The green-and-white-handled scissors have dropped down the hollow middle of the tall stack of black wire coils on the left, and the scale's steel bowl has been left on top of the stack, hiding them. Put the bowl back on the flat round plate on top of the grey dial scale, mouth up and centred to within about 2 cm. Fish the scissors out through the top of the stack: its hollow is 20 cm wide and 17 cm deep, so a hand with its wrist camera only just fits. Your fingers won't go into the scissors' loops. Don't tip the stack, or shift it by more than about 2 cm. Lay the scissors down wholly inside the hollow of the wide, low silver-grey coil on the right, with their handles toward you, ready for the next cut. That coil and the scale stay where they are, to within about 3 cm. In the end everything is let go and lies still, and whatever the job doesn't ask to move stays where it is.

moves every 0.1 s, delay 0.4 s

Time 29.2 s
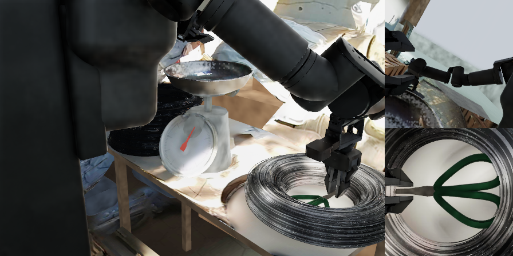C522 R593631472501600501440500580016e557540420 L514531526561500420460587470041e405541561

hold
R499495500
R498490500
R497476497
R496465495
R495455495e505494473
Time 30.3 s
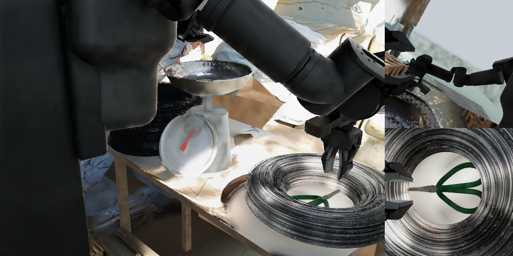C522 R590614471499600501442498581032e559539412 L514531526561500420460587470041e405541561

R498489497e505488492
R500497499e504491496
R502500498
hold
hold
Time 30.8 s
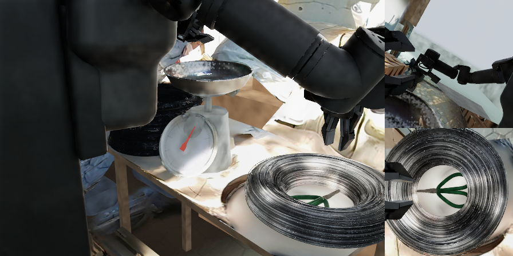C522 R587594468499600501441499581032e561534402 L514531526561500420460587470041e405541561

hold
hold
hold
hold
hold
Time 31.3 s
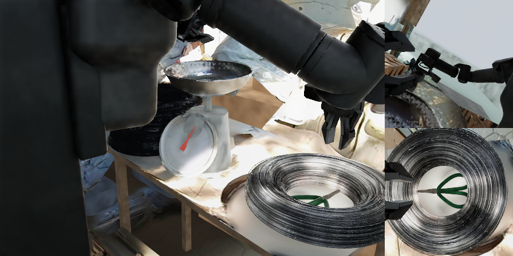C522 R587594468500600501441499581032e562532401 L514531526561500420460587470041e405541561

hold
hold
hold
hold
hold
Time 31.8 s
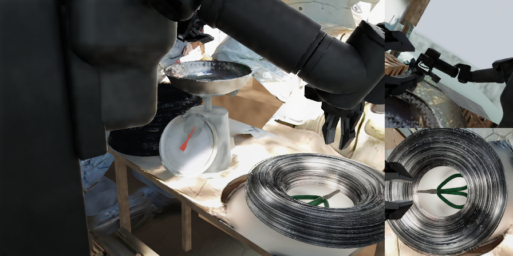C522 R587594468500600501441499581032e562532401 L514531526561500420460587470041e405541561

hold
hold
hold
hold
hold
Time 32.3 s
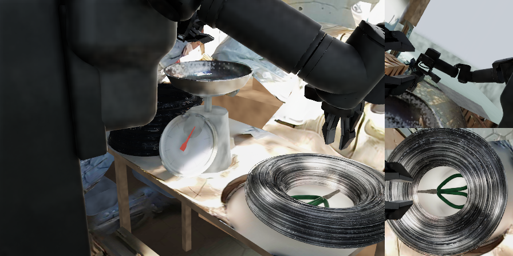C522 R587594468500600501441499581032e562532401 L514531526561500420460587470041e405541561

done
